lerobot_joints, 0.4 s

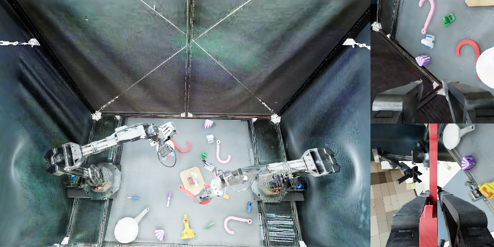R joints 8 -20 29 43 22 37, -127 -43 315, -39 82 -43, 26 -35 -90, 9. L joints 24 -11 12 0 47 88, 187 62 276, 24 -58 -78, -34 70 -63, 25. Camera -219 16 1240, 44 -1 -90, 1 -100 1
{"right_j1.pos": 7.9, "right_j2.pos": -20.1, "right_j3.pos": 29.2, "right_j4.pos": 43.2, "right_j5.pos": 21.8, "right_j6.pos": 37.3, "right_grip.pos": 15, "left_j1.pos": 23.6, "left_j2.pos": -10.7, "left_j3.pos": 12.3, "left_j4.pos": 0.3, "left_j5.pos": 47.4, "left_j6.pos": 87.6, "left_grip.pos": 41}

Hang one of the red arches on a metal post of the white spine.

{"right_j1.pos": 18.9, "right_j2.pos": -21.3, "right_j3.pos": 36.5, "right_j4.pos": 52.6, "right_j5.pos": 5.1, "right_j6.pos": 32.7, "right_grip.pos": 0, "left_j1.pos": 23.6, "left_j2.pos": -10.7, "left_j3.pos": 12.3, "left_j4.pos": 0.3, "left_j5.pos": 47.4, "left_j6.pos": 87.6, "left_grip.pos": 39}
